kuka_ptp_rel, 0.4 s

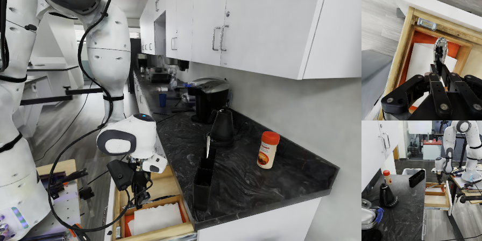R joints -3 25 -4 -158 8 177 -18, 315 -62 -15, -13 -1 -99, -3 100 0, 15. Camera 175 -563 522, 50 78 -37, 85 -53 2

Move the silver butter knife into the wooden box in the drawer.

PTP_REL {A1 -5.00, A2 10.67, A3 3.55, A4 3.38, A5 -1.11, A6 10.52, A7 -0.51}
GRIP(0.0)
